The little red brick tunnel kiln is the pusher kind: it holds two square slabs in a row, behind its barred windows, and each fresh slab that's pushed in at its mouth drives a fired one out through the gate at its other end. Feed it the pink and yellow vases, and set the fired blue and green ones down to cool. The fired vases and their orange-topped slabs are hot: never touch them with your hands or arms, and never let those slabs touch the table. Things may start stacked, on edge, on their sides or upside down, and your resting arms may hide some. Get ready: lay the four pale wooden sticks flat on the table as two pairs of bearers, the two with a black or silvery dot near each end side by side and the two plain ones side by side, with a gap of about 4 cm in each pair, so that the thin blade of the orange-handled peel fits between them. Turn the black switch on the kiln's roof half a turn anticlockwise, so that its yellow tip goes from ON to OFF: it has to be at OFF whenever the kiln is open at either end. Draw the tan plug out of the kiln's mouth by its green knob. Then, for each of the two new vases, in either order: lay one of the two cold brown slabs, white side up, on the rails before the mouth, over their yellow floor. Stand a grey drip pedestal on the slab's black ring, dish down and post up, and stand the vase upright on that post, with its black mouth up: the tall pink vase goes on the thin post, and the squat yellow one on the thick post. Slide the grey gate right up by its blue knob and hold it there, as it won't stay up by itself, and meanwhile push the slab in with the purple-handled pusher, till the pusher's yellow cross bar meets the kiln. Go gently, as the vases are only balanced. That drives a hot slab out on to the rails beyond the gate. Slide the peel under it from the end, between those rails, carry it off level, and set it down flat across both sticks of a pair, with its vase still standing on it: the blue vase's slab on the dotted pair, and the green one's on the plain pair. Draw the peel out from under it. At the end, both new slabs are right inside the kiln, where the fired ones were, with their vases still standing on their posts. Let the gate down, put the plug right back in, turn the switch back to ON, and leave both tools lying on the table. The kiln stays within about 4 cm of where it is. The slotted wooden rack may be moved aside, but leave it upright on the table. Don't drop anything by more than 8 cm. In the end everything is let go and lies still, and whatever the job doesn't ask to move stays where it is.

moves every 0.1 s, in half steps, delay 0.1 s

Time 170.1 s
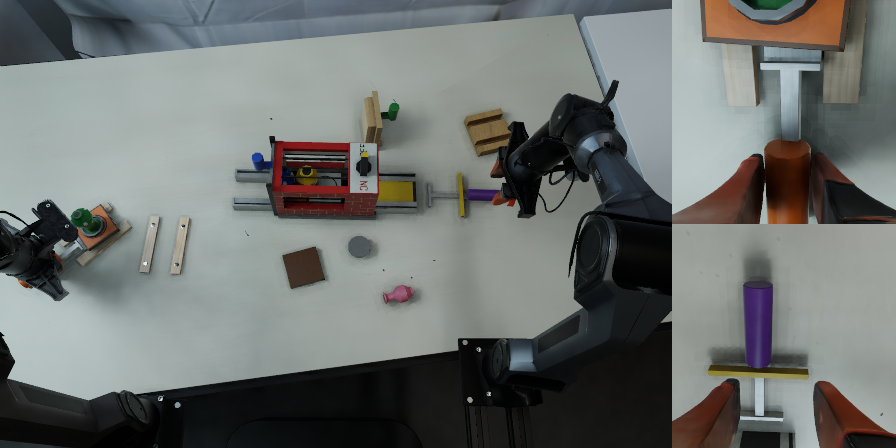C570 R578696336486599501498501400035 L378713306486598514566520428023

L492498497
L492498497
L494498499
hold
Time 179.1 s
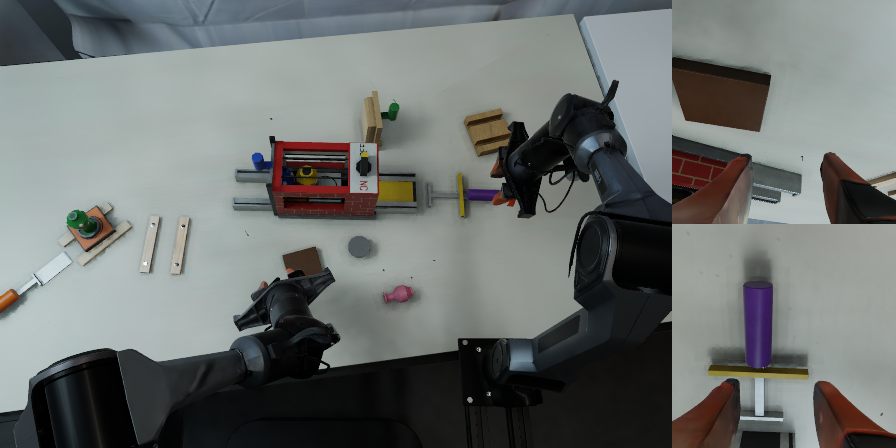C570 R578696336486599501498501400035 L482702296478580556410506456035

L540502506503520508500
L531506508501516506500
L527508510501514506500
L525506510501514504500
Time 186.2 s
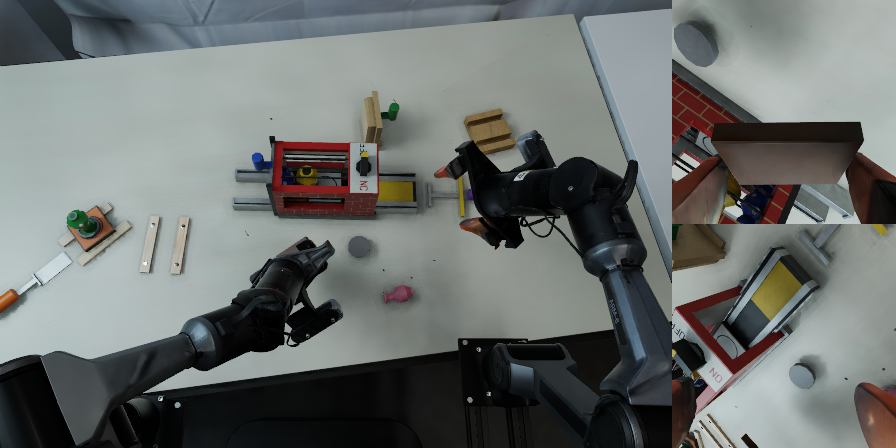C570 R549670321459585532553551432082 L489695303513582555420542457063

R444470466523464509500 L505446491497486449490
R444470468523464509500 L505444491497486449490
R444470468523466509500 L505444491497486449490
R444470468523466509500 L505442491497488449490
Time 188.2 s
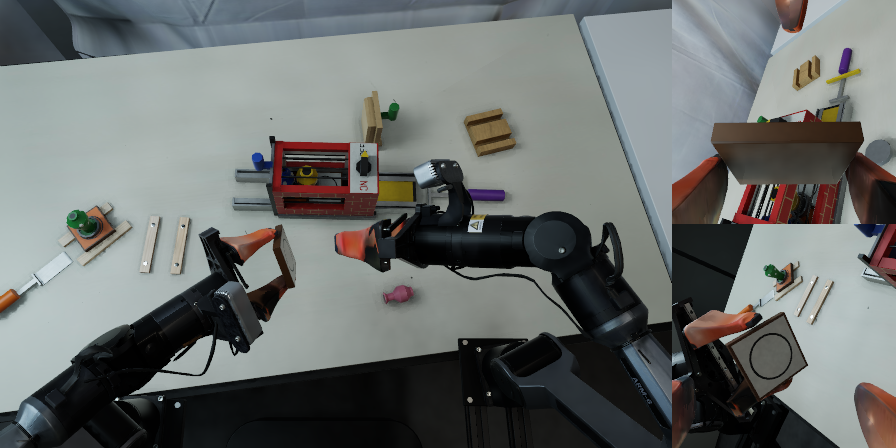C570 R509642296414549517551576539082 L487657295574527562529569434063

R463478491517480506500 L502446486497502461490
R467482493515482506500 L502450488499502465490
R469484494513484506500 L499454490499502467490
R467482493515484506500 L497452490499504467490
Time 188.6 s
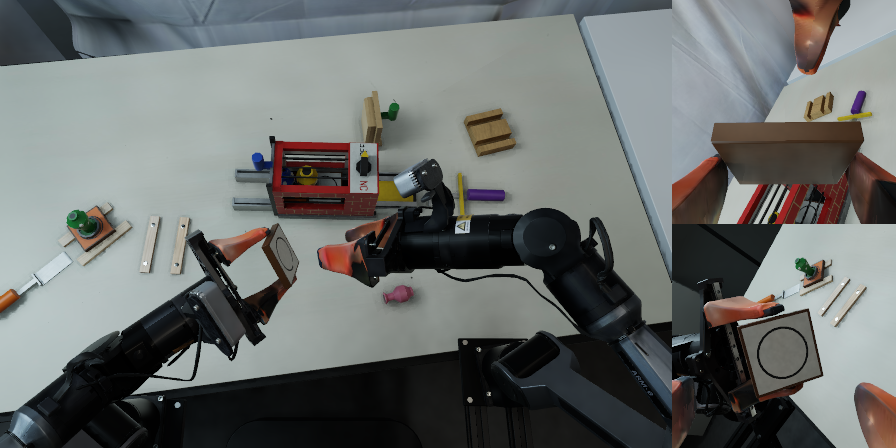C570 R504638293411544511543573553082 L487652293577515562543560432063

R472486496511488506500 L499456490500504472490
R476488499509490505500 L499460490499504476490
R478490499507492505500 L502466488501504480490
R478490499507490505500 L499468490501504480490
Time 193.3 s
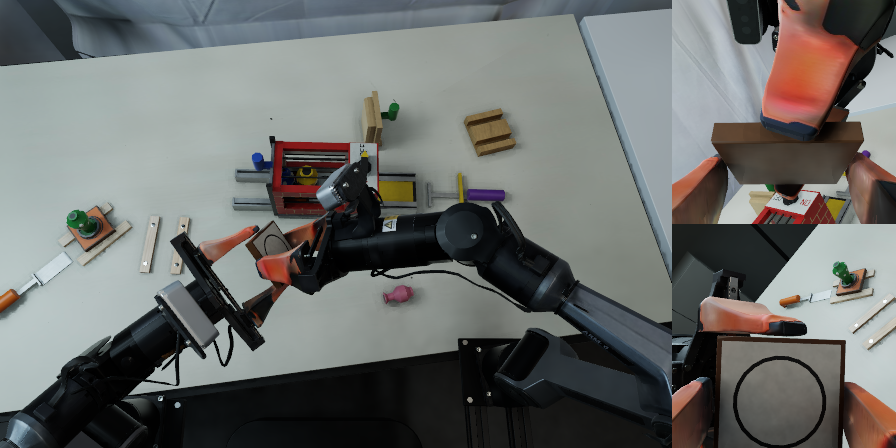C570 R485641291408540503532568566064 L486643291580497560555545429065

L500502500500500500510
hold
hold
hold
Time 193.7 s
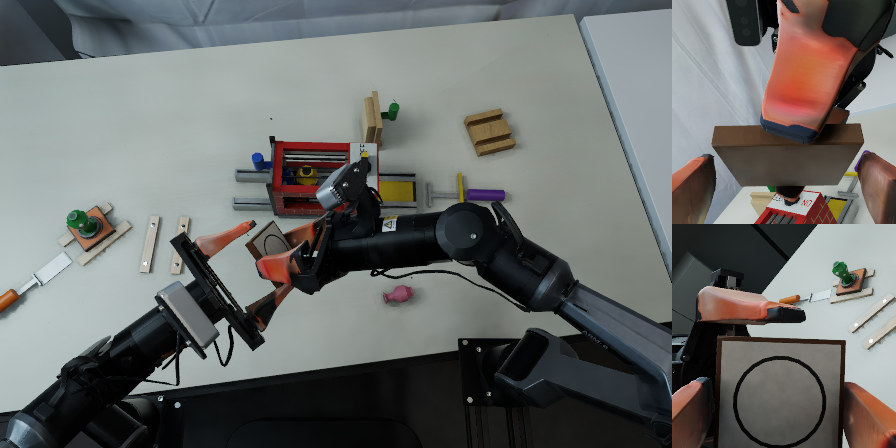C570 R485641291408540503532568566064 L486642291580497560555545429077

L484504488
L467506475500500502500
L458510466
L459518464497502506500
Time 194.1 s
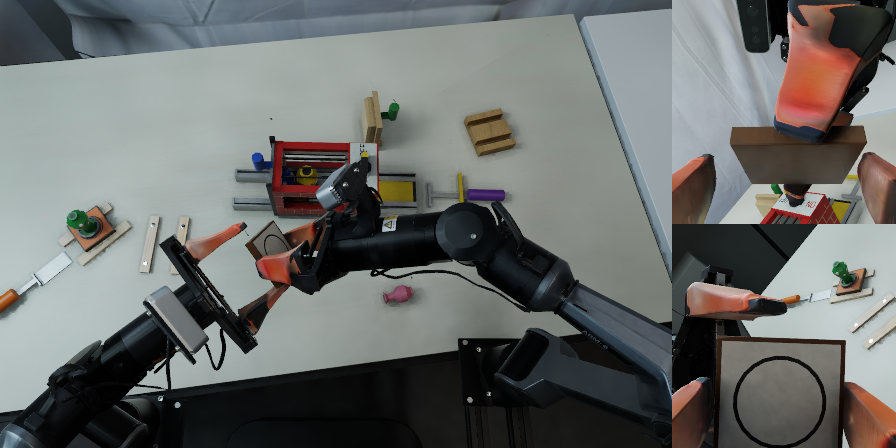C570 R485641291408540503532568566064 L483641289580494560556546431077

L479532475499504518500
L502542486502506531500
R525508495506500497490 L520550499504506541500
R548514491515502496490 L526550514508504546500
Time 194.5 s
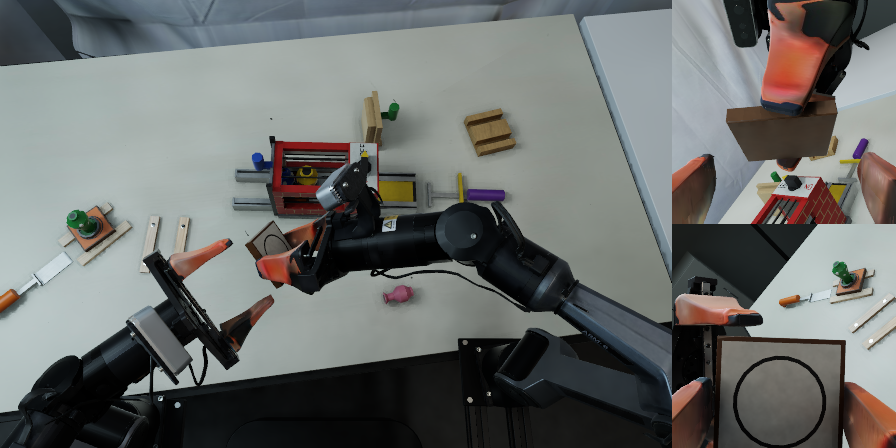C570 R485641291408540503532568566064 L480643285581500558550552431077

R571526486523502493490 L529548520511504548500
R583534485530502490490 L529550522513504548500
R562528491523502491490 L520538517509502536500
R561530495523502491490 L518538517509504536500
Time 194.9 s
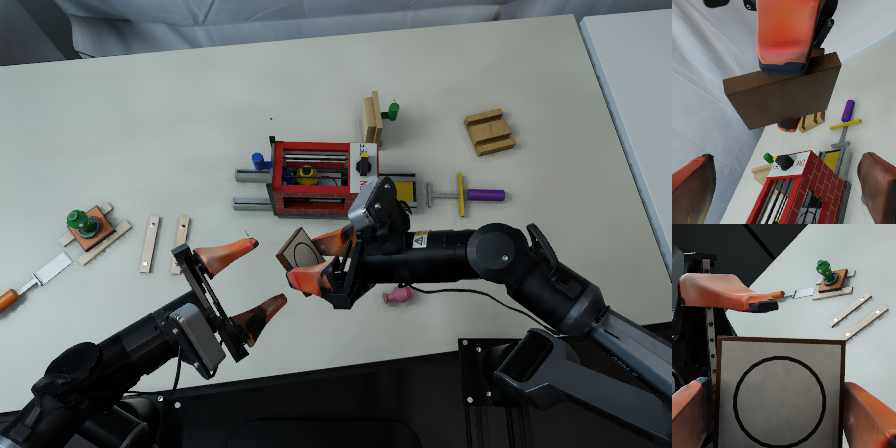C570 R495644289410542509535559573064 L484650287581515556533567433077

R569534498528504490490 L522540517511504538500
R557530498523504491490 L518532515508504531500
R559534498524504487490 L518536515511504534500
R564540501526506486490 L522540517511504538500
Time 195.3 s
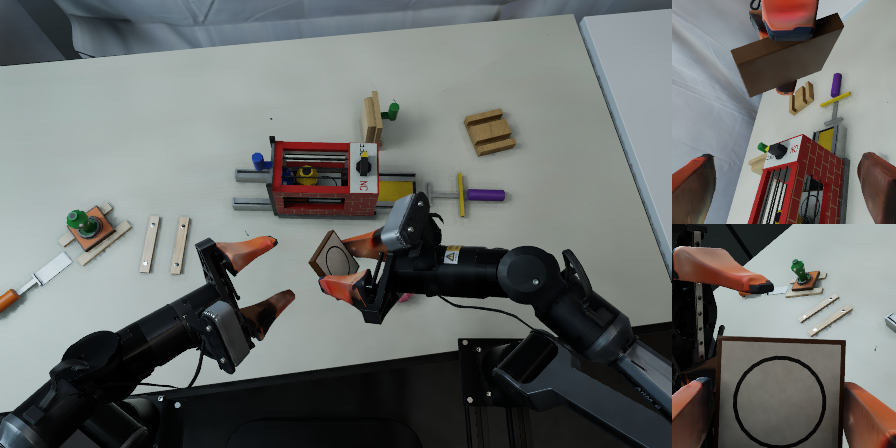C570 R504648290412544517539547579064 L488654289579526555520575436077

R574548506531508482490 L526546518516506547500
R574552508531508478490 L525548520515506549500
R571554512530508474490 L524548519517508549500
R568556516528508474490 L522548519517508549500
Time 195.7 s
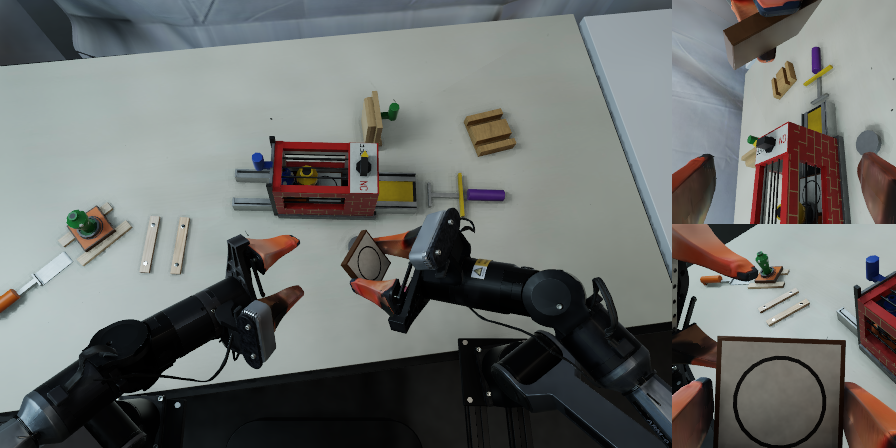C570 R515654292417548530547530583064 L492661291574540554499581441077

R565560523523508469490 L522548519519510549500
R563564529517506466490 L522544519520510547500
R558564534509502463490 L522544519520510547500
R556566536503500462490 L522544519517510549500
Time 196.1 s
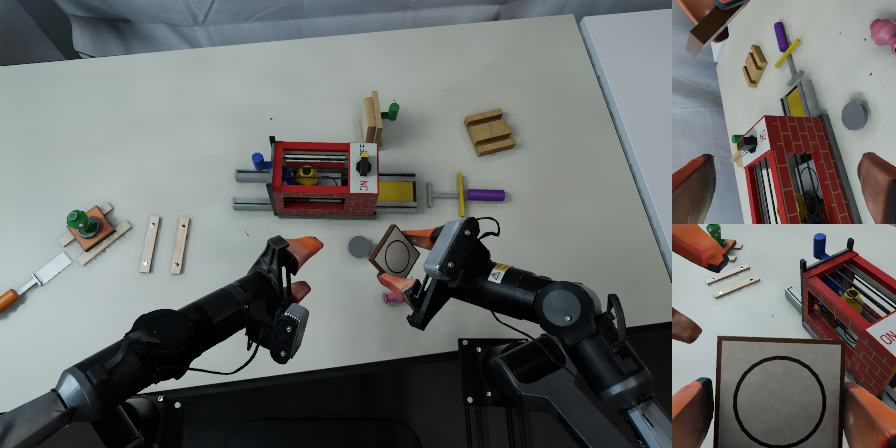C570 R526662297427555541555510583064 L497668294566553553475583450077

R547570539493496461490 L520544519517510551500
R543570542489492462490 L518544519515510551500
R536564545485488464490 L518546517515510549500
R531556549484484468490 L518546515515510549500
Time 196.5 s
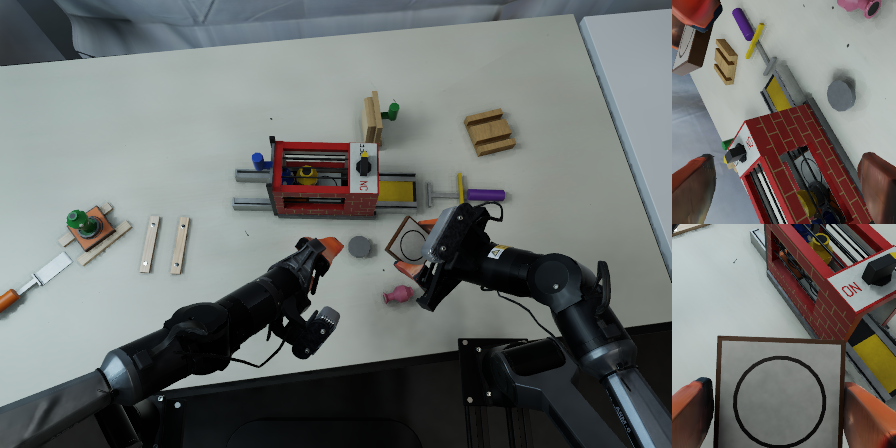C570 R533673304440570539554501584064 L501675296555563555451577460077

R525554550482480471490 L518546515515510549500
R521554551482476471490 L518544517517512549500
R517554553484474473490 L516544516517512549500
R513554554485470476490 L516544516517512549500
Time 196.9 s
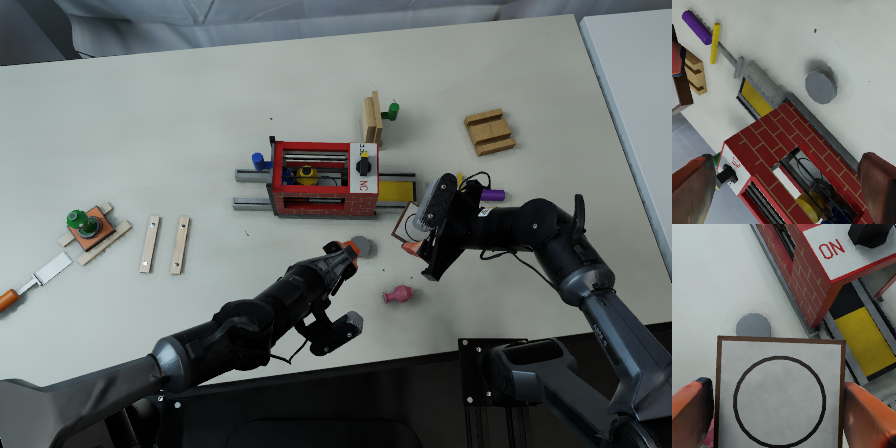C570 R537682314449582526546500589064 L505682299542571556431565470077

R508552558487468478490 L516544516519512551500
R504552559489466480490 L516544516519512551500
R500552561493466481490 L516542518517512551500
R496552560494464483490 L516540518517512551500
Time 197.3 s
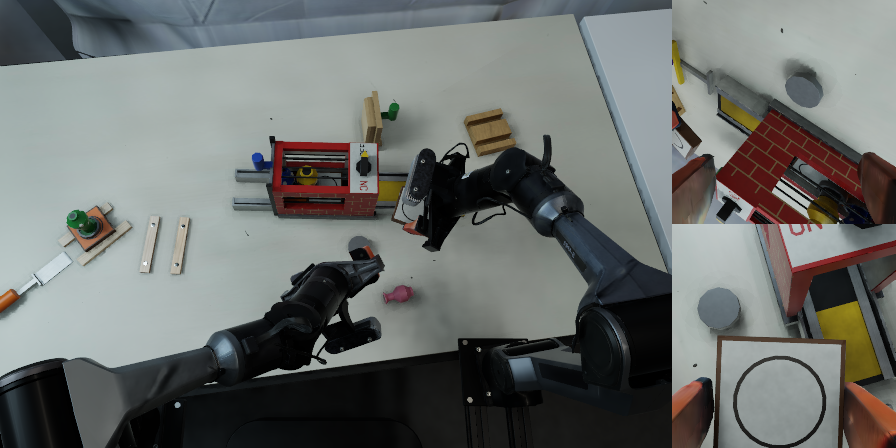C570 R538690325456589513530501595064 L509689300528575559415548480077

R497536538496474487490 L506528513513508536500
R493534537497474490490 L507530511511508536500
R490538541497472490490 L508532513513508538500
R492530531497476492490 L507526511511506534500
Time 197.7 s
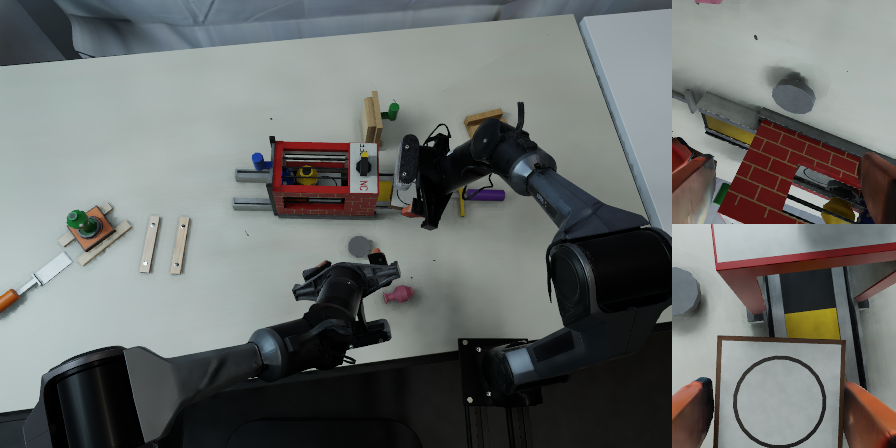C570 R537697335461592507516500599064 L512694303517576563406531487077

R492534525499480494490 L505526511511506534500
R491534519499484494490 L505526511509504534500
R491536519499486494490 L505526511510506532500
R494526513501490496490 L501518508509504525500
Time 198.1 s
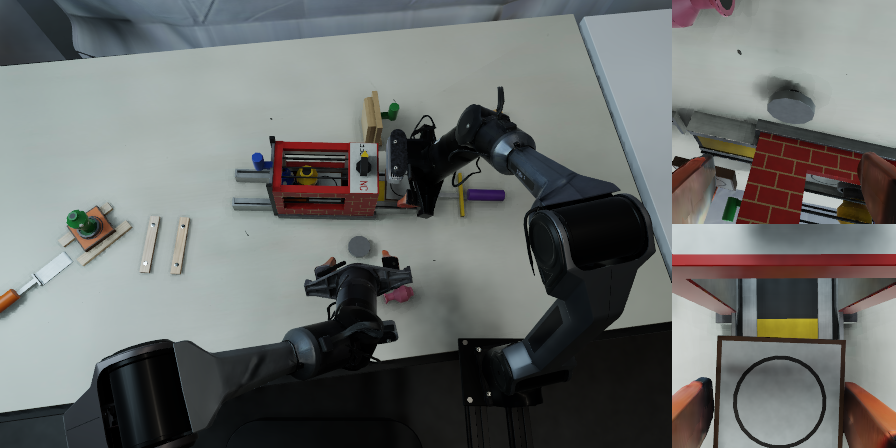C570 R535703340464593503506499600064 L515699304507575565402516493077

R499514508500494498490 L497518510507502521500
R502506502 L496516514506502517500
L494516515506502517500
L494514515506502515500
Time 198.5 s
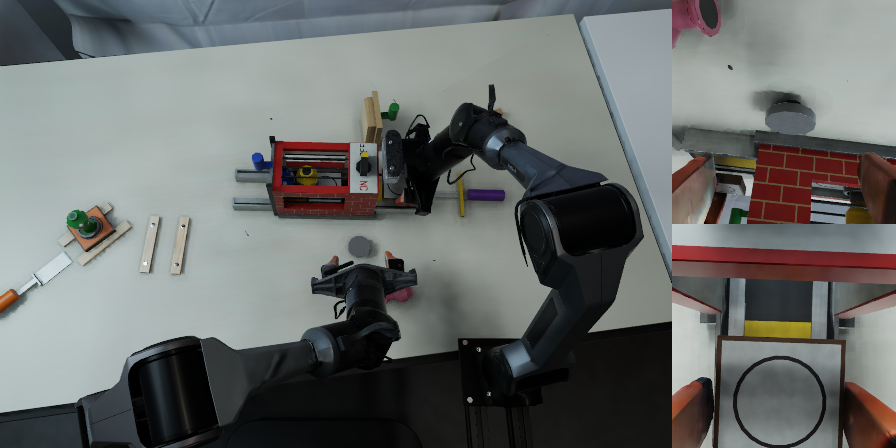C570 R534705342464593502502499600064 L516702305502575566400508494077

L494514515506500515500
L494512517508500515500
L494512517508502515500
L492508515506502513500
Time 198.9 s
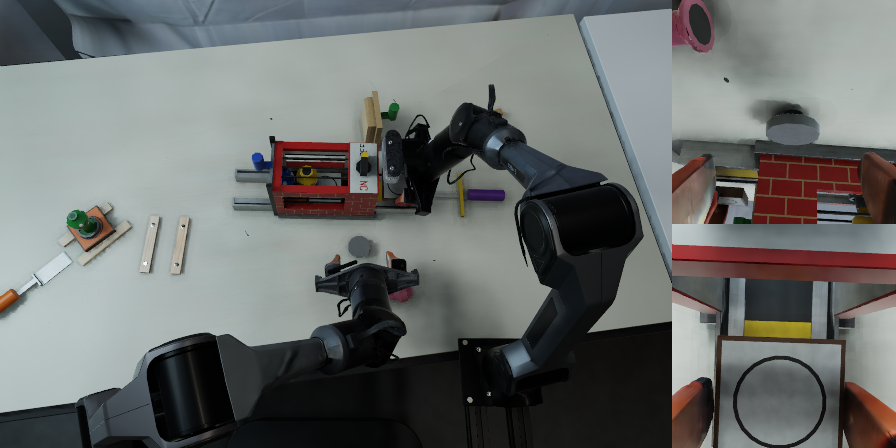C570 R534705342464593502502499600064 L517705306500574567400504495077

L490502511505502509500
L491498509505500507500
L490498511505500507500
L491496509505500507500
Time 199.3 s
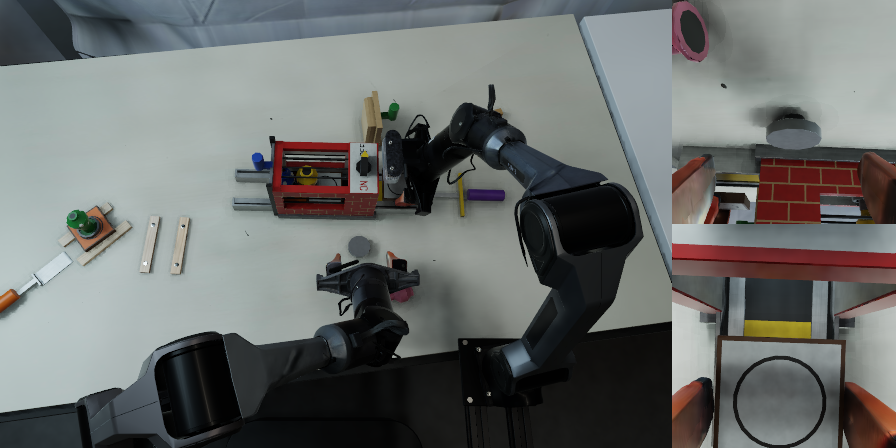C570 R535705342465593502502499600063 L517706307499574567400502496077

L491498509505500507500
L491498509503498506500
L493498505
L495500503
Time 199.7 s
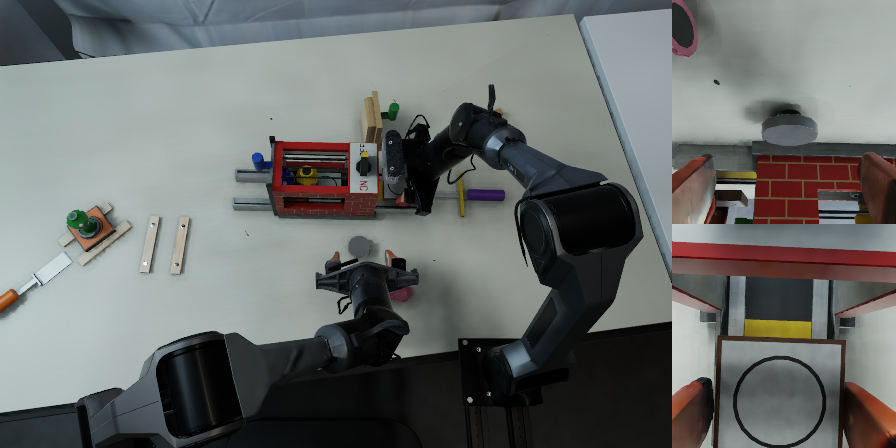C570 R535705342465594502502499600063 L517705308497573569400500497077

hold
hold
hold
hold
R498508498 L500514512500500498489
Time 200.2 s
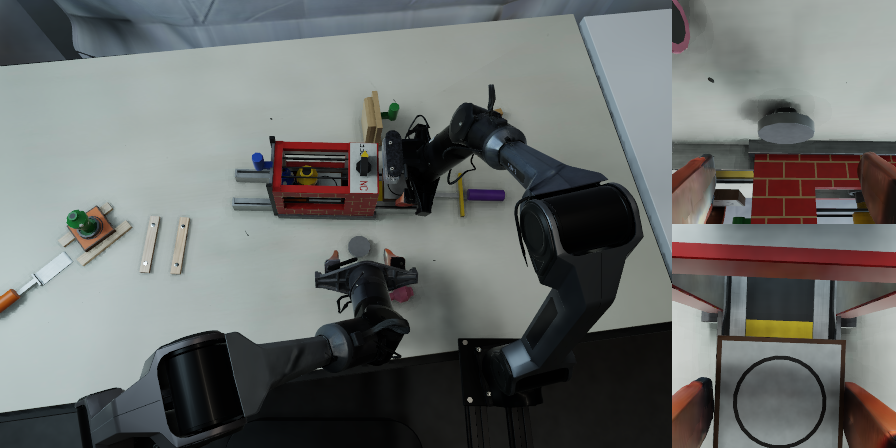C570 R535705342465594502502499600063 L516705308496572569400499496077

R499516496 L503528523500500498489
R498516498 L505528523500500498494
R498516498 L507526521
R498516498 L508520517
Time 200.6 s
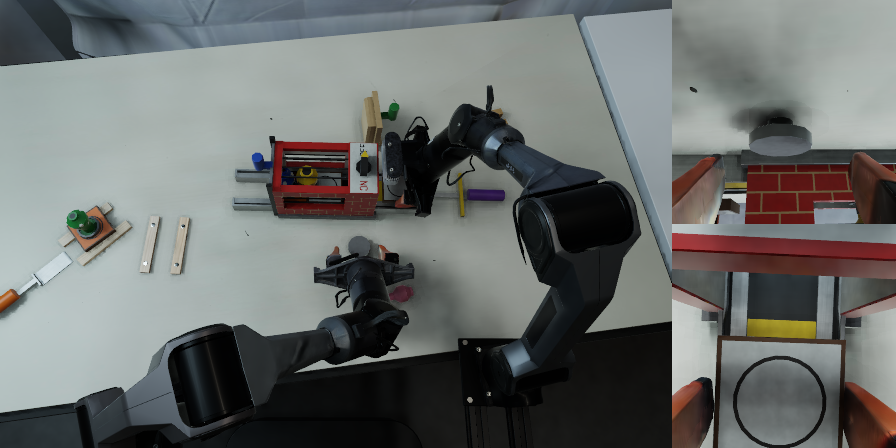C570 R535706342465594501501500600063 L515709311495572569400497496067

R500516498 L508518517
R501514496 L508516515
R501510496 L508514513
R501508496 L509512511
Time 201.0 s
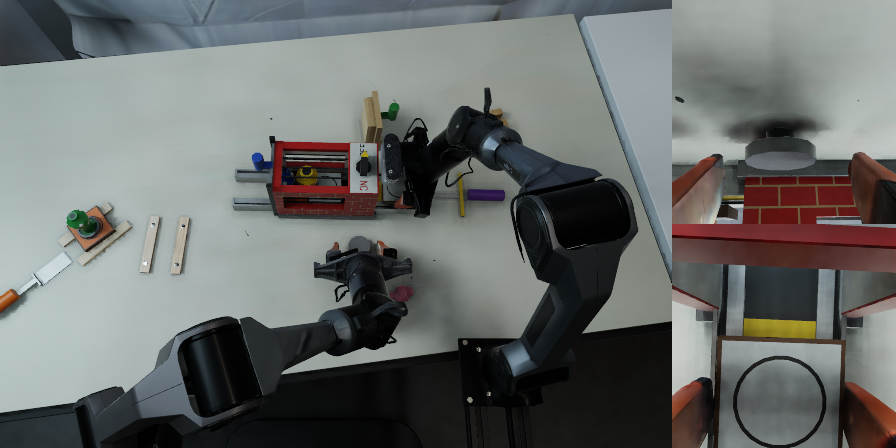C570 R534708342465594501501499600064 L515712314495572569400497496067

R500506498 L509512511
R500506498 L509514511
R500504498 L507510507
L508506503
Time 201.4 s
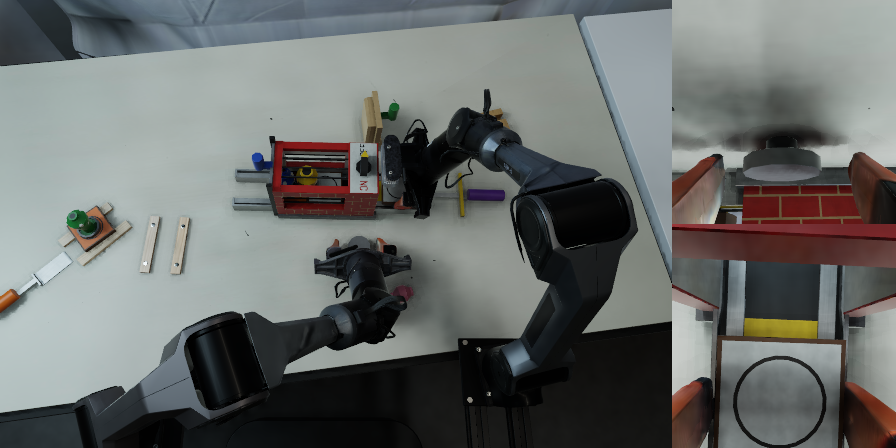C570 R534709342465594501502499600064 L515714316495572569400497496067

L508502501
L508500499
L506500499
L506500499
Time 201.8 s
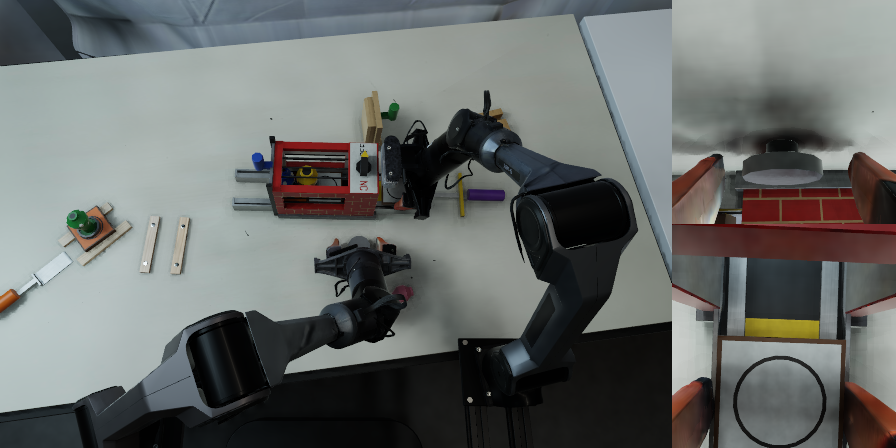C570 R535709342465594502502499600064 L515715316495572569400498496067

L506500499
hold
hold
hold
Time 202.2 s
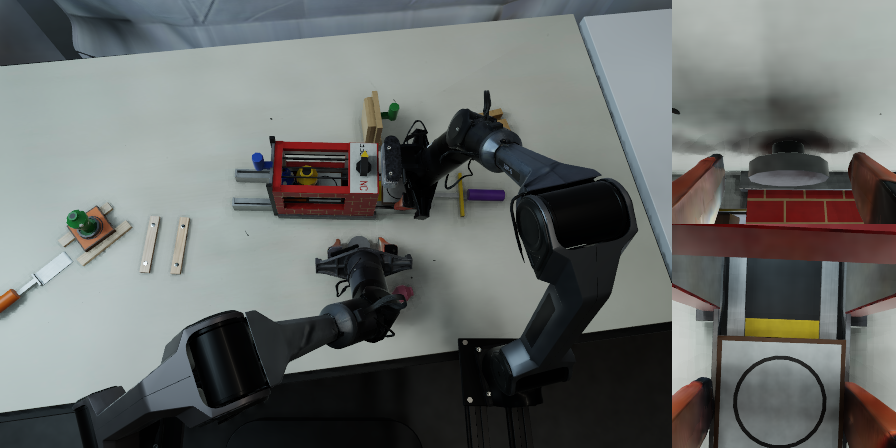C570 R535709342465594502502499600064 L516715316497572569400499496067

hold
R500500500500502500514 L500500500500500500462
R498500500500502500511 L500500500500500500462
R500500500500502500506 L500500500500500500477
L500500500500500500490
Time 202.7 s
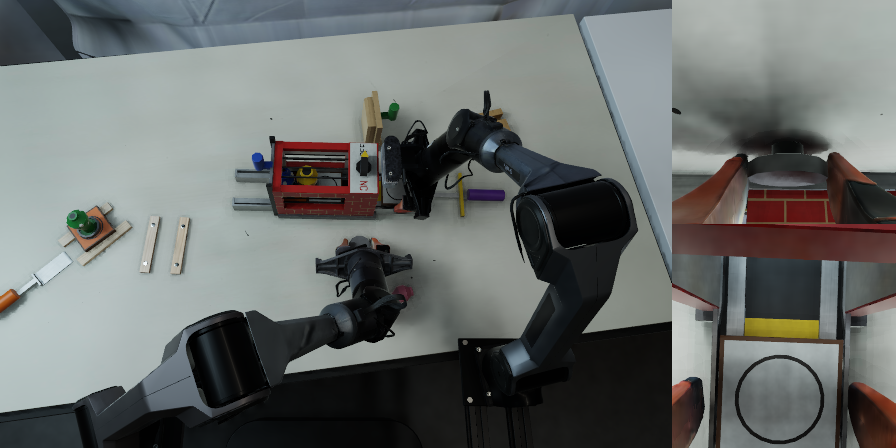C570 R535709342465594502502499600074 L516715316497572569400499496040

L500500500500500500490
L500500500500500500490
L496470497498498498490
L495442495495496493490
L491430489486490484490
L488432484477484475490
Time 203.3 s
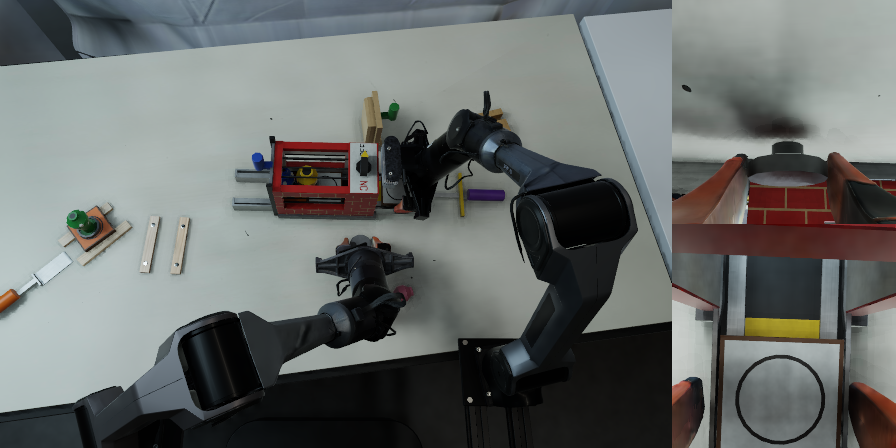C570 R535709341465594502502499600074 L516711316498574567400502495039

L487442480472480470490
L487450476470482468490
L490452472471482466490
L488454472471482466490
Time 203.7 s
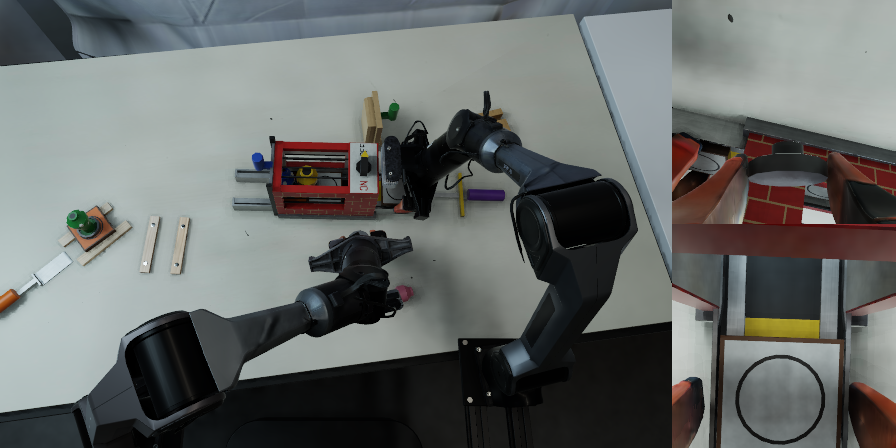C570 R535709341465594502502499600074 L515700314504582557403517482040

L488458470470482468490
L488458470468482467490
R510474497 L488458470468482467490
R521448497 L490458470469482465490
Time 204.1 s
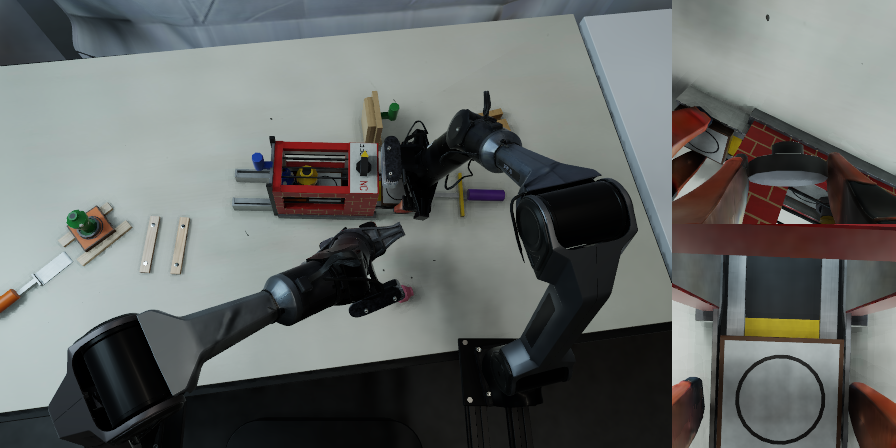C570 R535709342465594502503499600074 L513693310514588545410530467040

R515428482497512504500 L490458470469480465490
R508422471495526507500 L492458471471480466490
R497428461492536513500 L492458471471480466490
R491438452490542515500 L490458470471482466490
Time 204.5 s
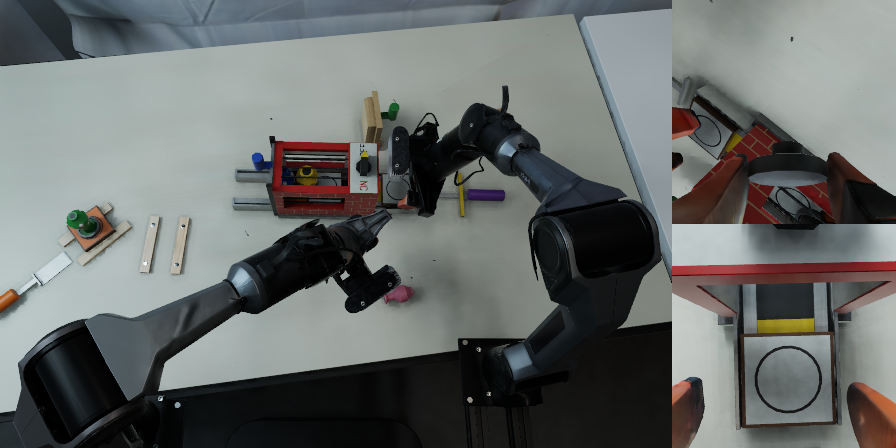C570 R535698339462592505511499599074 L512686307526591533422540452040

R485446449487544518500 L490460470469482465490
R481446451489544521500 L490460468469482465490
R478446453489542523500 L491460466469480465490
R478446453489542523500 L491460466469480465490
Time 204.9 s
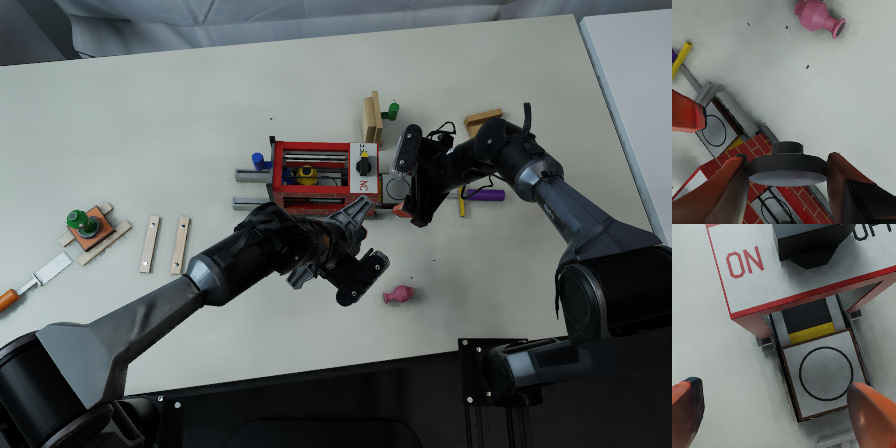C570 R534689332456589511536506593074 L510679304540589522437545437040

R478444453488542525500 L491460466469482465490
R478446453488542525500 L492460469469482465490
R478446453488540527500 L492460469469482465490
R479446451490540529500 L494458469469482465490
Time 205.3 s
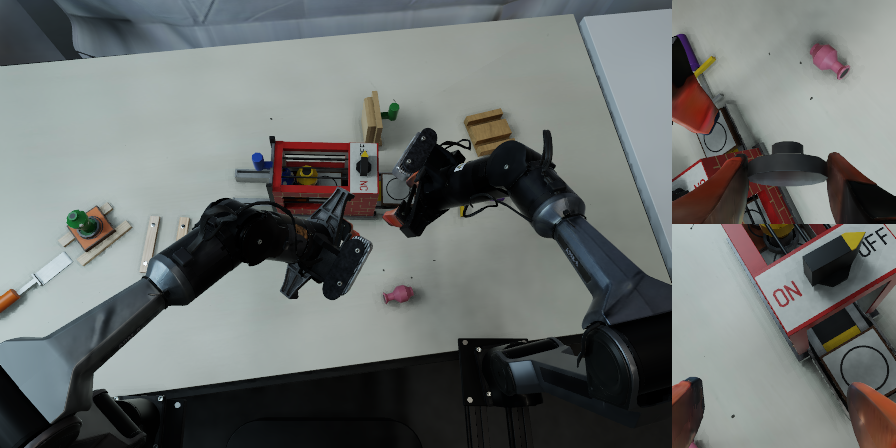C570 R530680324448583518556517581074 L509672300554583514454544423040

R477446450488538531500 L495458467467480463490
R477446450487536533500 L495458467467480463490
R476446452487534533500 L494458469469482463490
R478446453487534535500 L494458469469482463490
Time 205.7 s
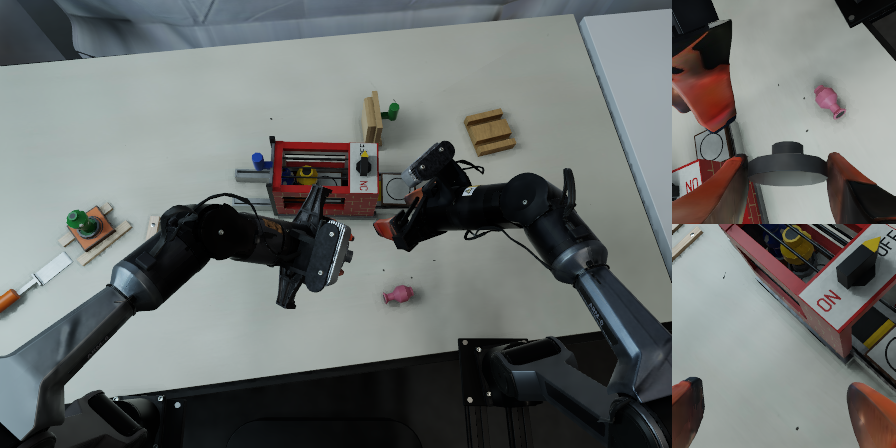C570 R527671315439575525568533566074 L508666296568573509472537411040

R478448453485532536500 L494458471469482463490
R478448453483530536500 L494458469469482463490
R476448452483526538500 L494458469469482461490
R478448453481524538500 L494456471471482462490
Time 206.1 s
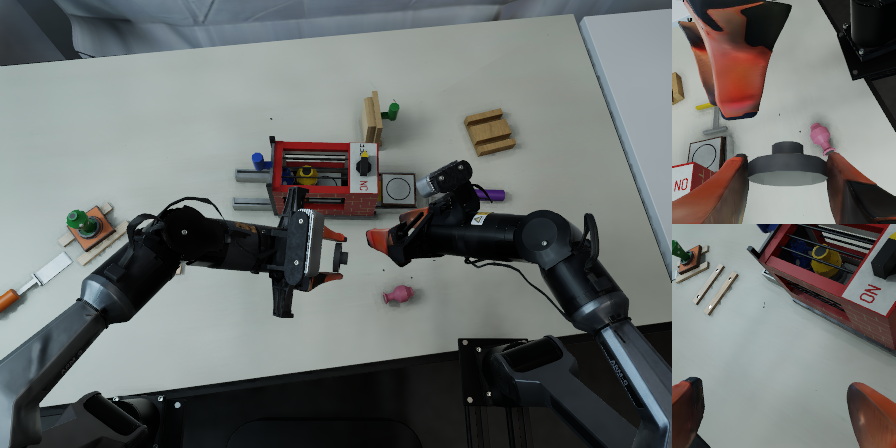C570 R523663306430565530570552550074 L506660293579560508490526404040

R478448453478522539500 L494456473471480462490
R478448453476520539500 L494458473471480462490
R479450451474518539500 L493462475471482464490
R480454455473514537500 L495466477474486468490
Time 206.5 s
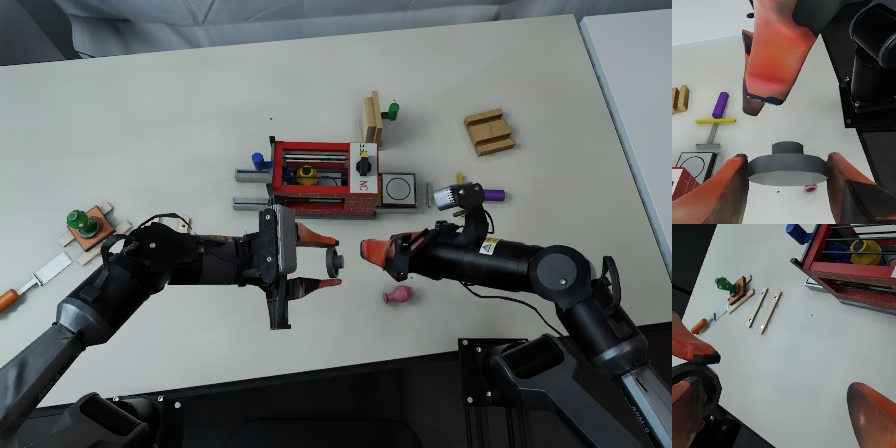C570 R519655298421553532562571533074 L505654290588546510506511401040

R486468470480510525500 L498474484483490475490
R488472474483506522500 L500482488490496484490
R489474476483504520500 L501488492495500491490
R489474476483504520500 L501490492
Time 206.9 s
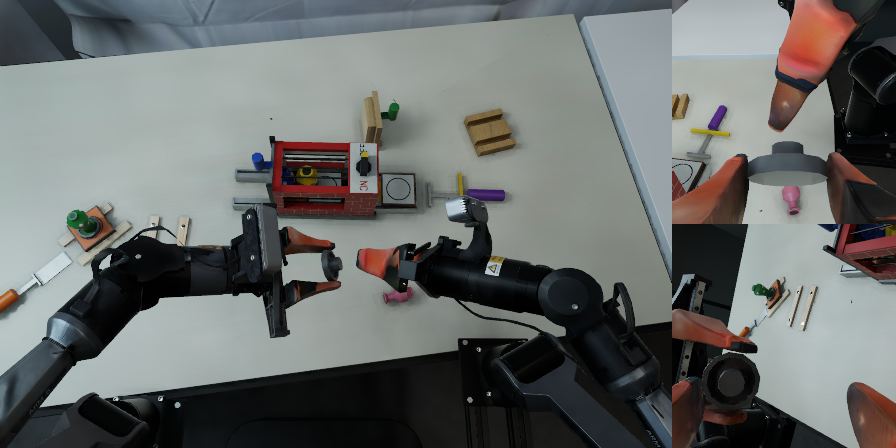C570 R516649292416544530551583520074 L504651289592537512512501401040

R491478481488504516500 L501492492
R492482483488502512500 L501492492
R494484487490502511500 L501494494
R494486487490502511500 L499496496
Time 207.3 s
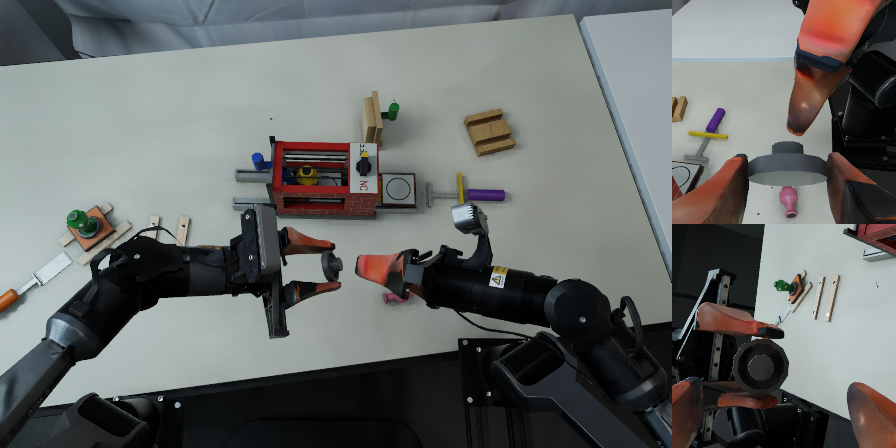C570 R515646288412539528544589512074 L504650288593536511512500401040

R494486487491500509500
R495486489491500509500
R495488491493500507500
R497490492497500506500
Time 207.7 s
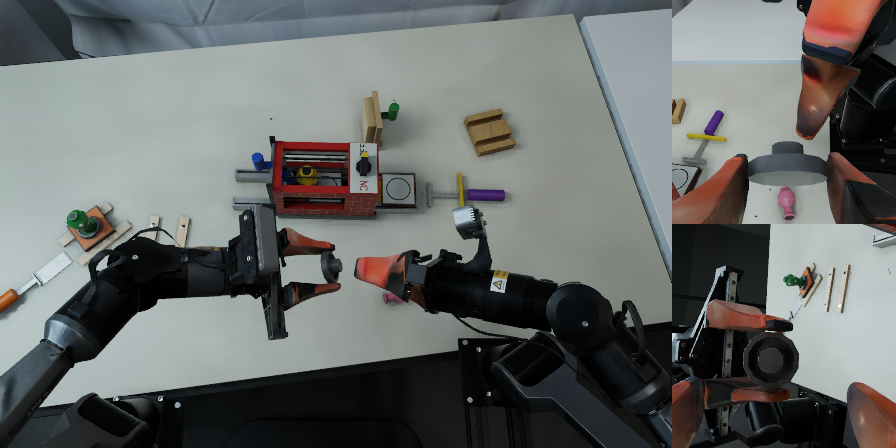C570 R514645286411536527539592506074 L504650288593535511512500401040

R499494494
R500494500
R500496502
R500496502
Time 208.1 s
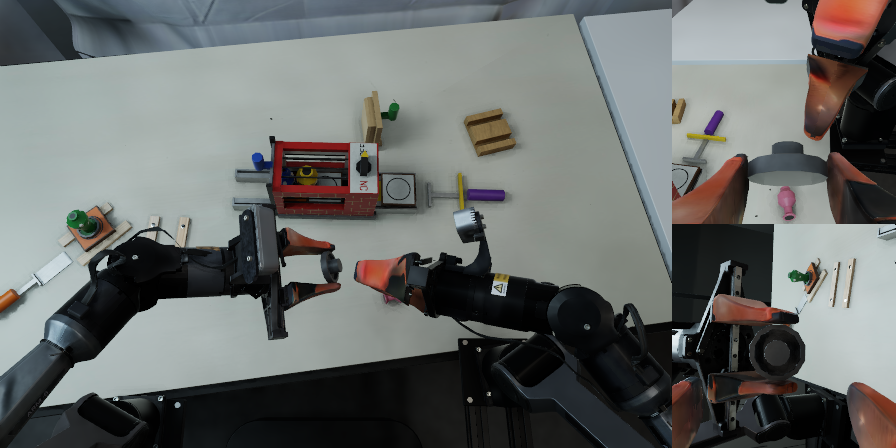C570 R514644285410535526538593505074 L504650288593535511512500401040

R499496504
R500496502
hold
hold
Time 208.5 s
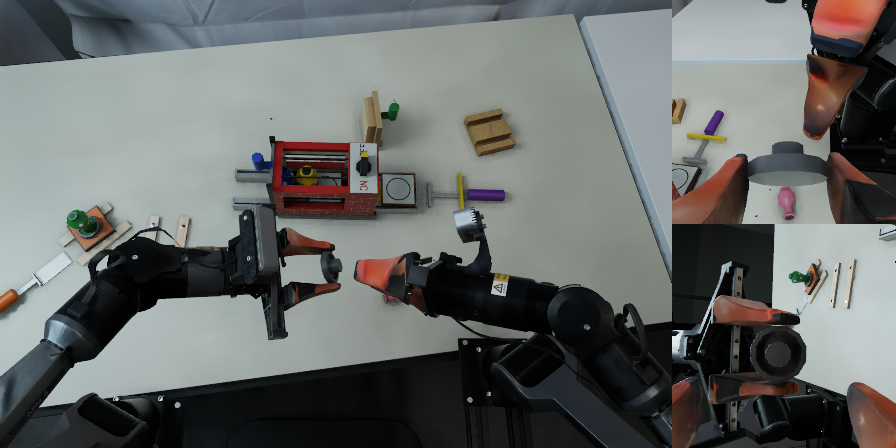C570 R514644285410535526537593505074 L504650288593535511512500401040

R483504508502500498484
R470510514500500498484
R471512516500500498492
R473514518
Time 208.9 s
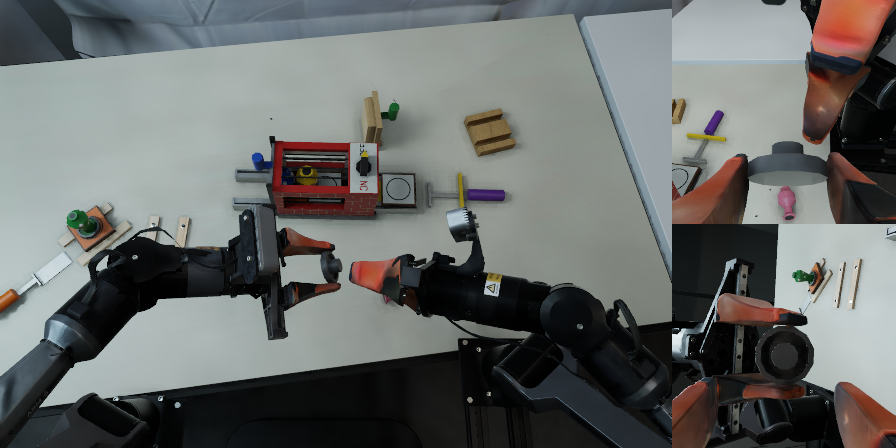C570 R511644285410534526537593506059 L504650288593535511512500401040

R472512514
R470512512
R474512512
R478510511
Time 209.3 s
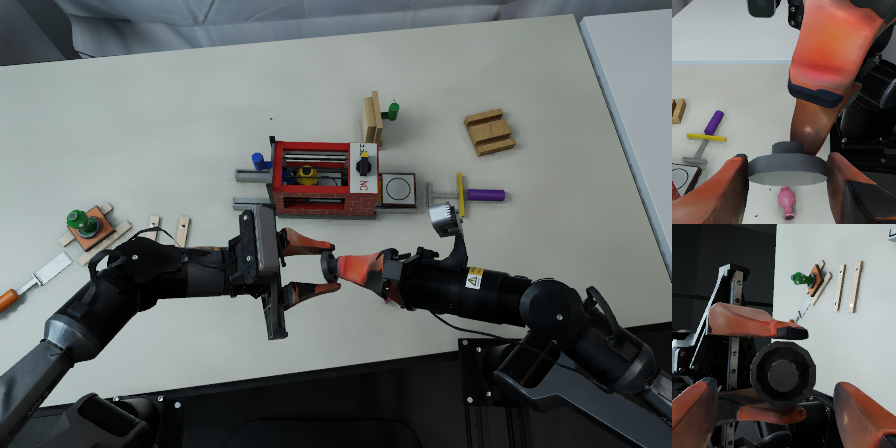C570 R507646287410535526537593506058 L504650288593535511512500401040

R481510509
R481510507
R479510507
R483508508
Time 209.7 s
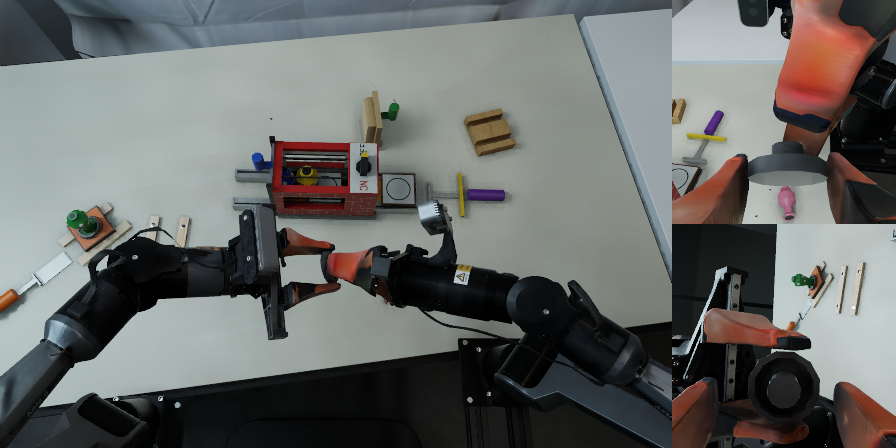C570 R504647288410534526537593506058 L504650288593535511512500401040

R489506507
R493504505
R494502503
R496502501
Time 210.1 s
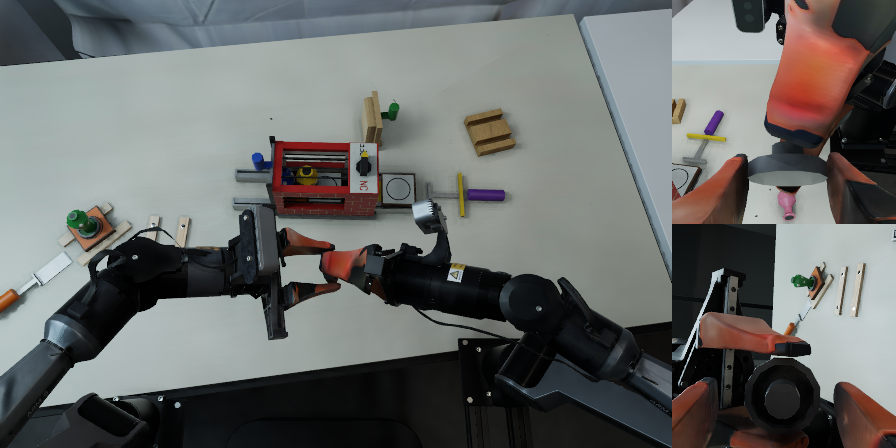C570 R503647289410535526537593505058 L504650288593535511512500401040

R496500501
hold
hold
hold
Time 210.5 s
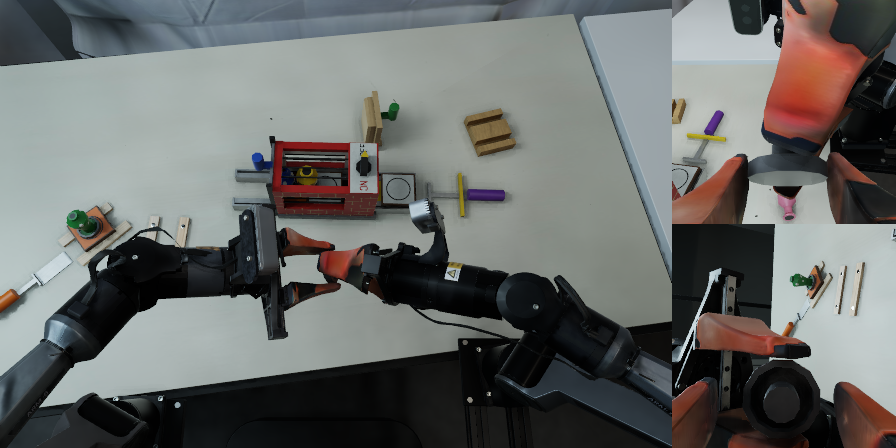C570 R503647289410535526538592505058 L504650288593535511512500401040

hold
hold
R500502500500500498471
R500502500500500498471
R500500500500500500484
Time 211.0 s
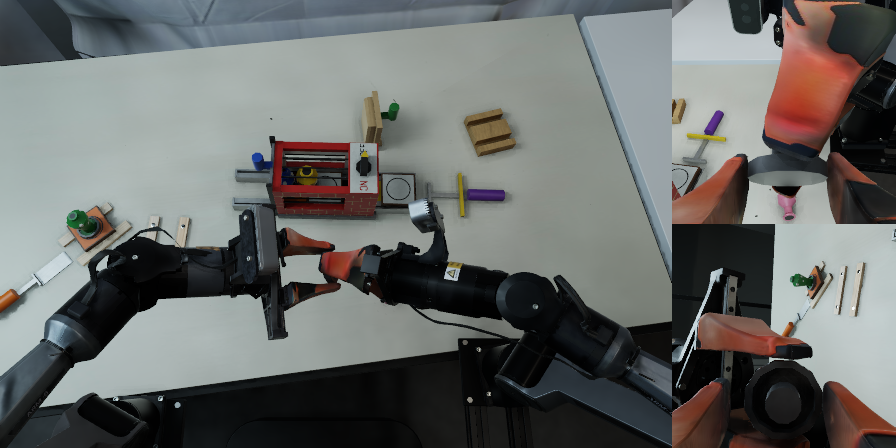C570 R502647289410535526538592506042 L504650288593535511512500401040

R500500500500500500491
R500500500500500500491
R500500500500500500491
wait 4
L502502500500498500514
L502502500500498500514
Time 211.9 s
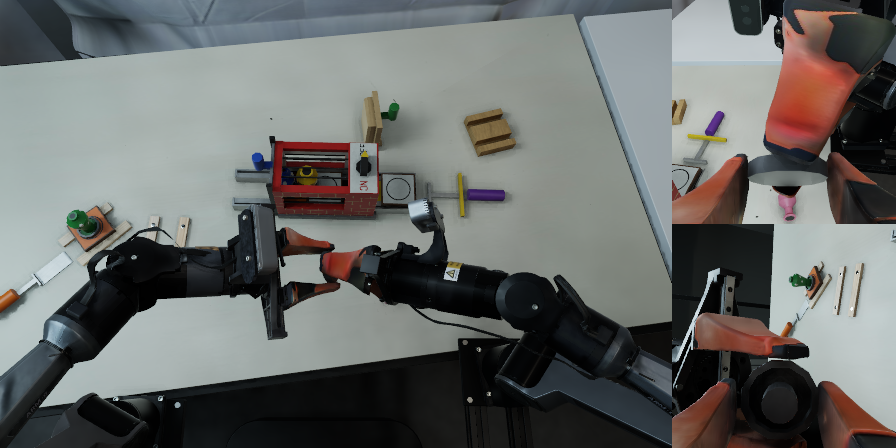C570 R502647289410536526538592506039 L504649288593535511512500401041

L500502502500498500510
hold
hold
hold
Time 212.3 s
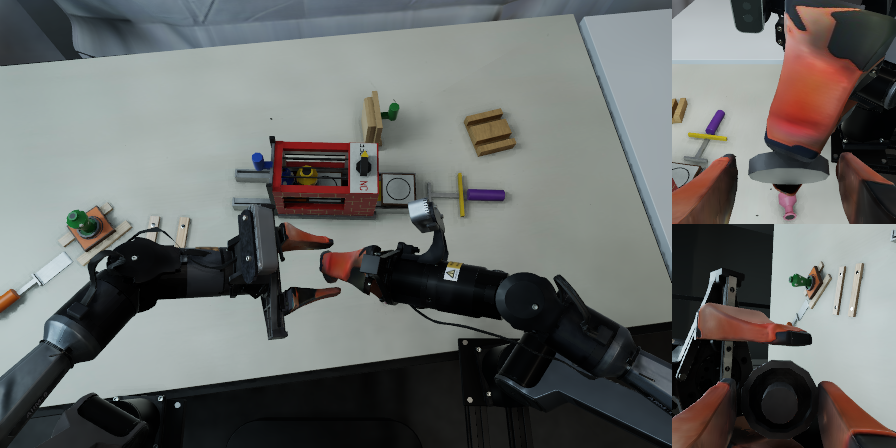C570 R502647289410536526538592506039 L504650288593535512513500401053

hold
L482494496
L465488493
L448484499499500504500
